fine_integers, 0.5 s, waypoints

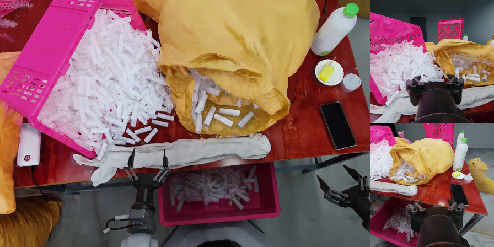R 294 -334 125, 78 21 -59, 24 -97 -3, 90. L 423 204 135, 95 -16 -27, -16 -99 2, 90. Camera 241 120 1144, 24 -3 -97, -12 -99 0
29449,-33393,12498,-26665,-3009,-13526,8980,42253,20446,13503,24175,-1759,18250,8980

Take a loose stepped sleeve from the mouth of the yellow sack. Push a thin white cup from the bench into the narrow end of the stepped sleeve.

32569,-29109,12690,-26998,-4811,-12551,4490,44644,20529,12899,24258,-5922,16548,3958
